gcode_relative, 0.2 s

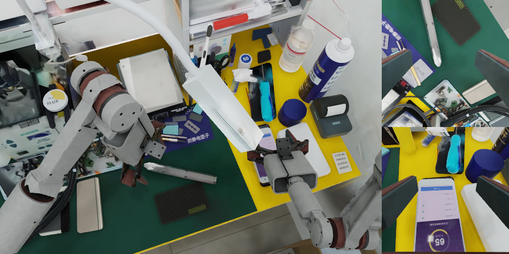R 497 -205 66, 75 -20 -63, -19 -98 8, 75. L 494 87 129, -12 -13 -98, -75 66 1, 78. Camera 277 70 808, 37 -12 -92, -31 -95 0

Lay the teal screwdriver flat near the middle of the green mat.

T1 G91 G1 X40.3 Y-10.7 Z7.3 A-3.2 B-3.2 C-4.3 S76.3
T2 G91 G1 X0.0 Y0.0 Z0.0 A0.0 B0.0 C0.0 S78.2
